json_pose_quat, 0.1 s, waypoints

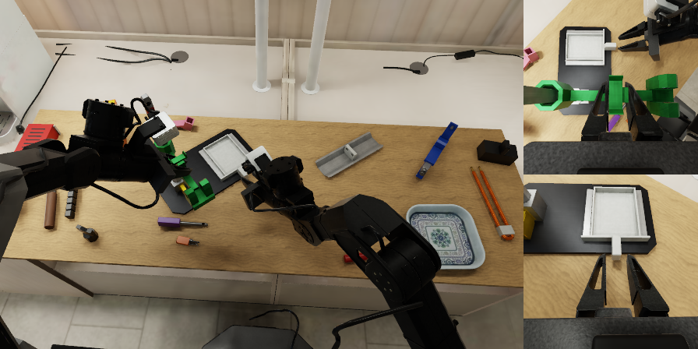R 463 54 77, 65 57 -50, 66 -75 0, 22. L 398 172 208, 45 -55 -71, -76 -65 2, 18. Camera 40 -6 774, 53 4 -85, 7 -100 0
{"right": {"position": [0.463, 0.054, 0.077], "rotation": [0.174, -0.811, -0.307, -0.467], "gripper": 0.022}, "left": {"position": [0.398, 0.172, 0.208], "rotation": [0.169, 0.841, -0.382, 0.345], "gripper": 0.018}}

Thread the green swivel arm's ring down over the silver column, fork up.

{"right": {"rotation": [0.174, -0.810, -0.305, -0.469], "gripper": 0.023}, "left": {"position": [0.398, 0.172, 0.194], "rotation": [0.167, 0.842, -0.382, 0.343], "gripper": 0.004}}
